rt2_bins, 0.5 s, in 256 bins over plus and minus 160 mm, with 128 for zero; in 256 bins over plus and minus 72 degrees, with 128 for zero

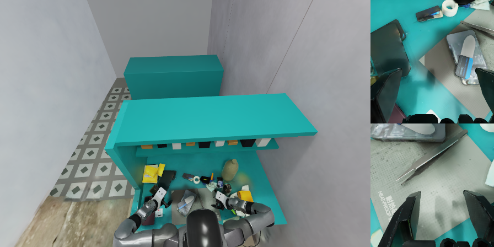R 206 -133 58, 29 65 -71, 88 -47 -7, 47. L 231 167 152, 52 -52 -68, -70 -71 1, 81. Camera -60 63 1131, 67 -4 -74, -6 -100 -1

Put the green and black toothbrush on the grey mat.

0 111 64 142 117 126 89 105 128 128 128 128 128 128 0
